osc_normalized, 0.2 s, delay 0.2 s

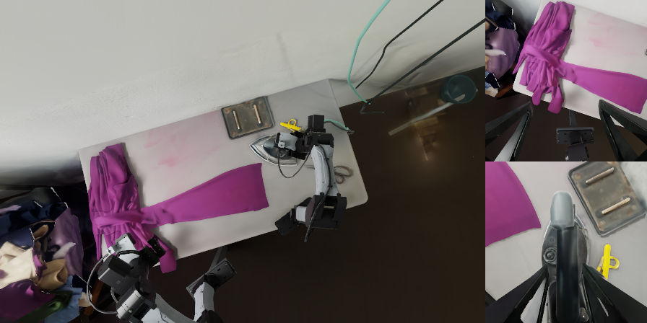R 264 -359 118, 32 31 -90, 69 -72 0, 48. L 273 275 313, 43 0 -90, 0 -100 0, 98. Camera 228 -102 1236, 9 -7 -99, -59 -80 0

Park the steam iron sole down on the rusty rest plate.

[-0.002, 0.000, 0.003, 0.003, 0.006, -0.001, 1.00, 0.000, 0.000, 0.000, 0.000, 0.000, 0.000, -1.00]
